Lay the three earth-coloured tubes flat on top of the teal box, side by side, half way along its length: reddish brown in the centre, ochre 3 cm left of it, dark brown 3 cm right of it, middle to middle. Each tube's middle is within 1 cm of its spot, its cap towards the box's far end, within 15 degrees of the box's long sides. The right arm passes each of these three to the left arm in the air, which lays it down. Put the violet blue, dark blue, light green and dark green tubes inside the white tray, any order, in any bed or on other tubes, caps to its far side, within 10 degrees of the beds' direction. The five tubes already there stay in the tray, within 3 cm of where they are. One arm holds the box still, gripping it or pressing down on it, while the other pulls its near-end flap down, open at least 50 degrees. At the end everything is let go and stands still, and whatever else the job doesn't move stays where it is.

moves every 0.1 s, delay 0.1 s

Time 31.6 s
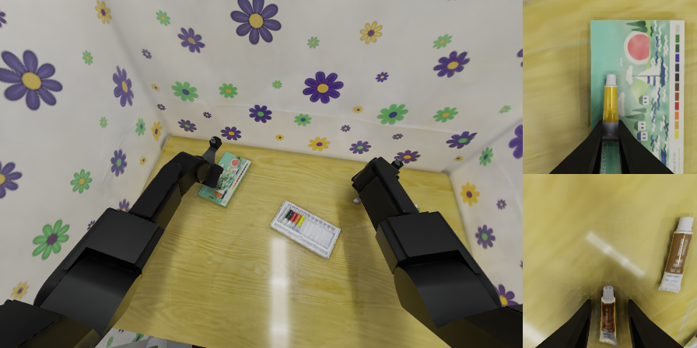C559 R585668332517598511558499419036e581600258 L464662347517591537590500457015e428597259

R499500500501501500471 L500500500500500500511
R499500499500500500484 L500500500500500500509
R502501498
R503500499
R503500499
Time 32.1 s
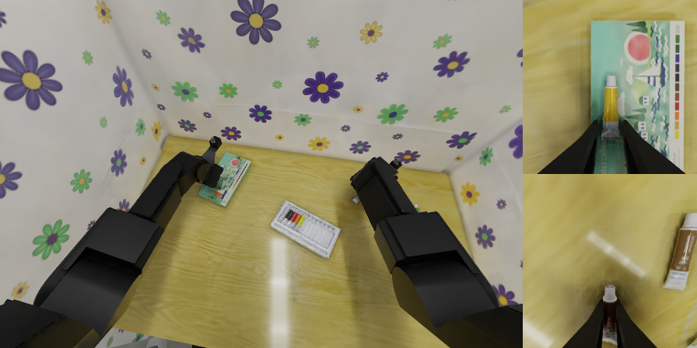C559 R584668333516598512558501418011e580600258 L464662347517591537590500457025e428597259

R503500500 L500486500
R503500500 L500471499499500499500
R502486499 L506467497501499490500
R500472500 L509476490501497483500
R490468506507495504490 L504490480497496481500
R484475503510492509490 L504502467494496478500
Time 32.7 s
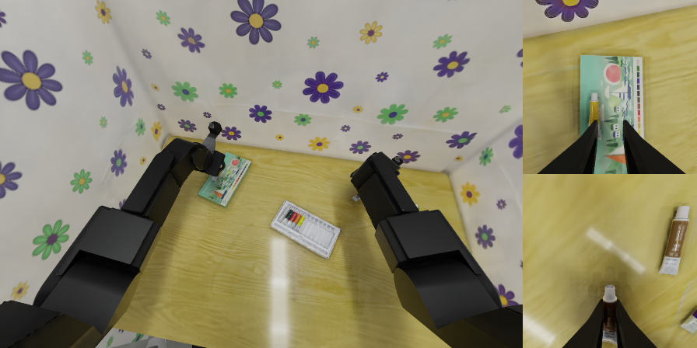C559 R582662333514598512558502418011e581600257 L471648349533587537589484457025e428597258

R473486494510490514490 L503508462493496478500
R468489494512490516490 L504507464493496478500
R468486496513491516490 L505504467494496478500
R466486496513490517490 L507504468493495478500
R462487496512490518490 L508507465492495477500
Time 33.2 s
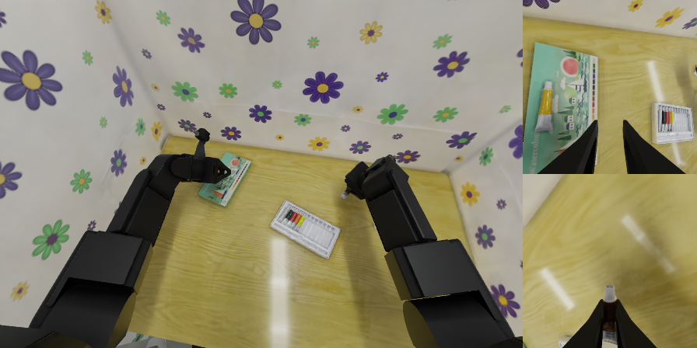C559 R569656332488595528567529431011e583603245 L477644340562570534578449462025e427600249

R461488495511491517490 L512507465493496477500
R460489495512490517490 L513510464492497477500
R461489495512490517490 L512510464491497477500
R463491493510491517490 L511511464490496477500
R462491494510491518490 L512510464491496476500
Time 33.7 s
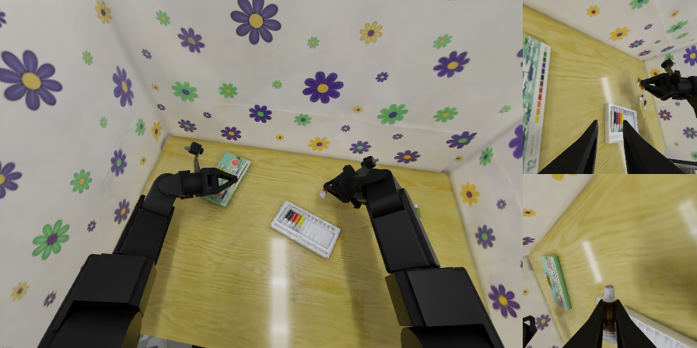C559 R547649330449575542563566458011e580605234 L484639330587536534547417469025e432604240

R462493494510490518490 L513510464491496477500
R463496492509490517490 L512511465490496477500
R464500490508491517490e485503496 L510510468492497480500
R463500490507491517490e483503500 L508513471492498485500
R461500491507490518490 L504511476493498489500
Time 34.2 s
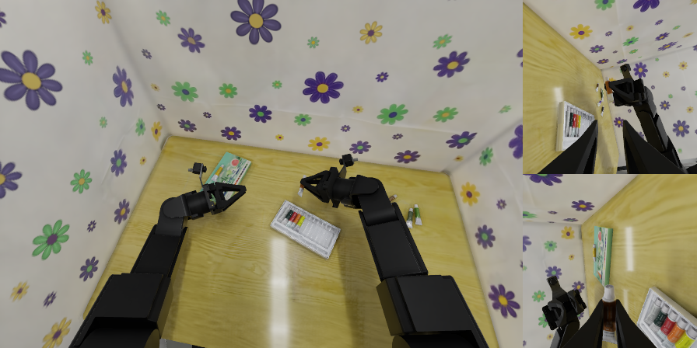C559 R528640329421544543543589488011e575607232 L491635321593502535511403477025e439606234

R462499493508490517490 L503512477494498492500
R462500493507490516490 L500511480495498494500
R457494497509489517490 L500513481495498496500
R462495499507490515490 L498512484495498498500
R470500499504492512490 L498512484495499499500
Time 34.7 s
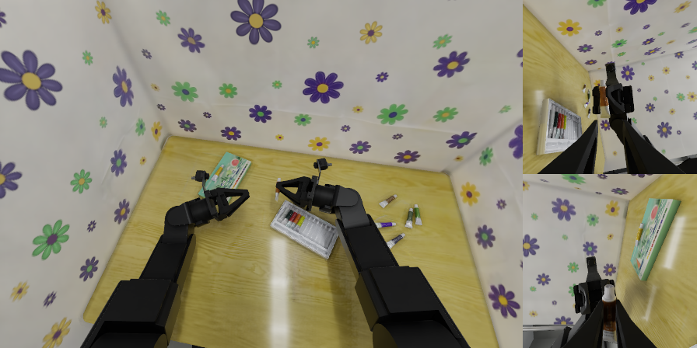C559 R510637325406510532514598511011e569607237 L493635318593493537501402479025e442607232

R479502498502495508490 L497511484496499499500
R483502498501496506490 L497510485496499499500
R487499499501497505490e500497513 L498508489e494499492
R490500501500498503490e502497512 L499502496e493499498
R495501500 L501502496
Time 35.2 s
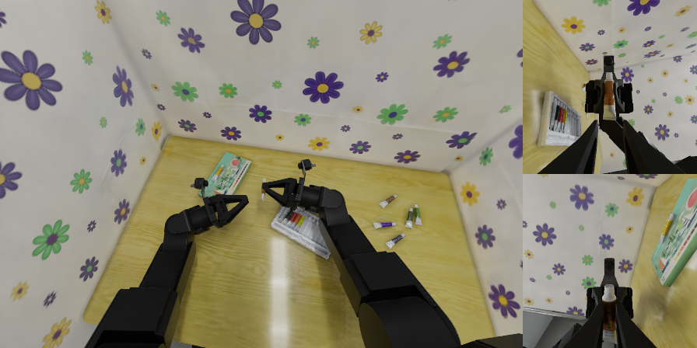C559 R501636324403496524500599517011e565606245 L493637315592492539499402483025e442607229

R501501502 L497502498
L496502499
L497501499
hold
hold
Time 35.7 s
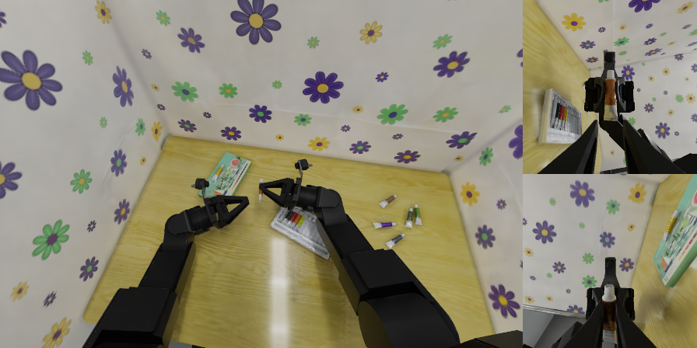C559 R500636324403495523499599517011e565606246 L493638314592493538499402483025e441607229

hold
hold
hold
hold
hold
hold
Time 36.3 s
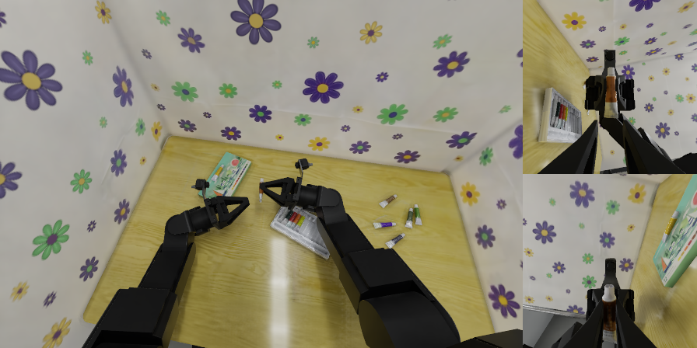C559 R501636324403496523500599517011e565606246 L493638314592493538499401483025e441607229

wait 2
L509499504501500501509
L519498507500500501509
L524496508500501500506
L524492510
L521491511
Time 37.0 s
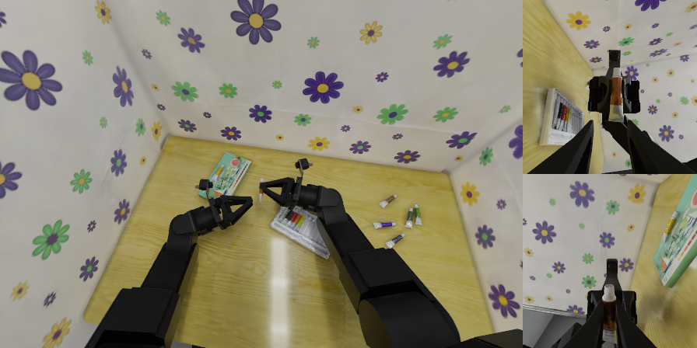C559 R501636324403496523500598517011e565606246 L495639315592495539502401484033e441607229

L516492510
L512494509
L511493510
L510493510
L508492510
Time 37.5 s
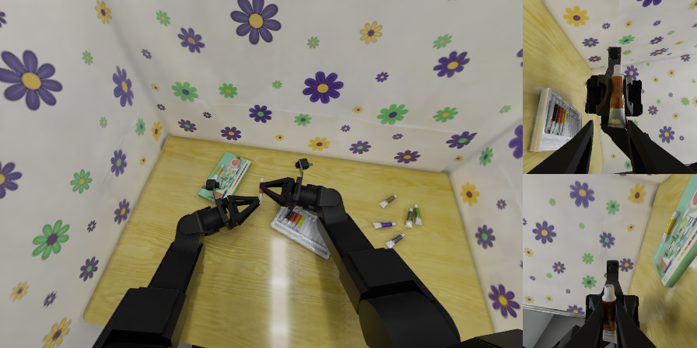C559 R501636324403496523500598517011e565606246 L500639315592495539501401485033e444607230

L508492510
L508492510
L508492510
L505492510
L502495509
L501498505
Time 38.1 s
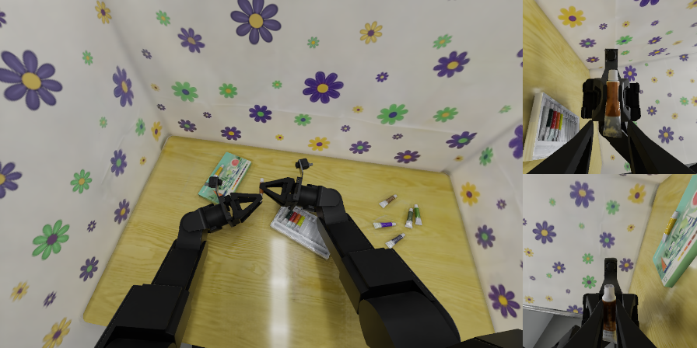C559 R501636324403496523500598517011e565606246 L502637316592494538500401484033e445608231

hold
hold
hold
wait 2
L501499501500500500474
L503498502500500500474
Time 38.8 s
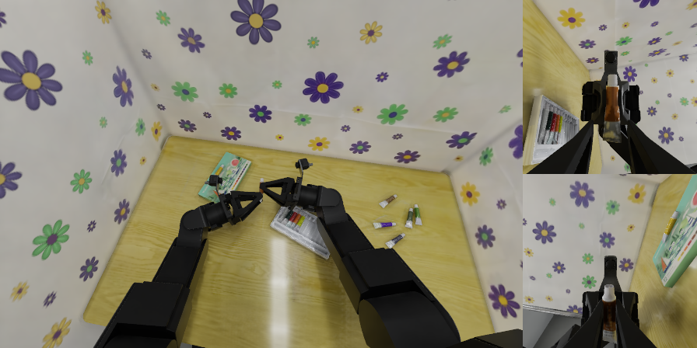C559 R501636324403496523500598517011e565606246 L502637317592494538500401484027e445608232

L502498502501500500487
R498499500 L501498502501500500494
R498499499 L500499502500500500494
R498500499 L500500501500500500494
R498500498
R498500499
R498500499
hold
R499500499500500500518
R500500499500500500518
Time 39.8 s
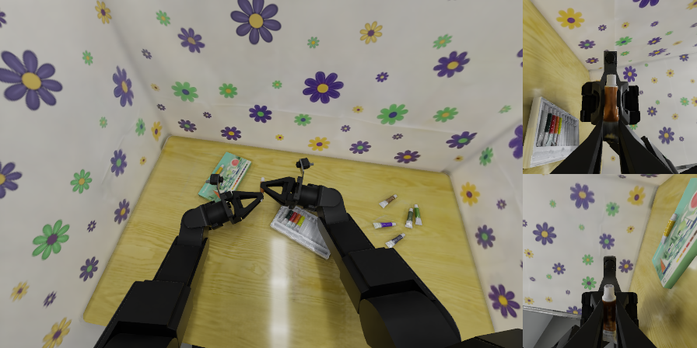C559 R501636325403496524500598517012e566606247 L503637318592494538500401483014e446608232

R500500499500500500516
hold
hold
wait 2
R514501497 L487500495500500501490
R528501495499501499500 L475502491500500502490
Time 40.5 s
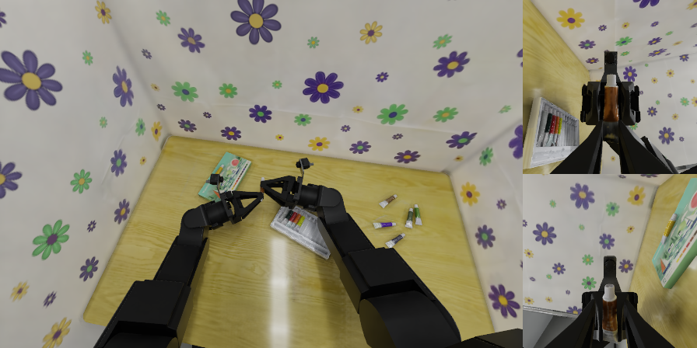C559 R501636324403495523499598517028e567606246 L503637318592494538500401483014e445607232

R542504499496506492500 L471504497503500511490
R551507499493510487500 L471508504504500520490
R551503500493512484500 L475504509505500522490
R548498503493513484500 L480501511506501523490
R547494504494512484500 L480500512507501523490
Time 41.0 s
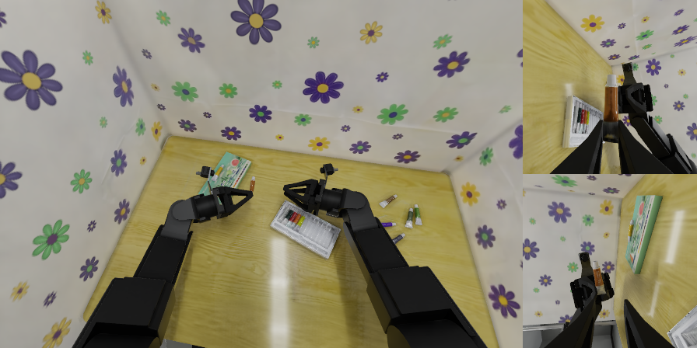C559 R517640323406514533516599503028e575606236 L495640320592514536522405479014e439606232

R549496505494512483500 L480498515508501524490
R550497505494512484500 L482495518508501523490
R549498504493512484500 L484492521508502522490
R548499503492512483500 L484493520508502523490
R548498503492512483500 L483494519508502523490
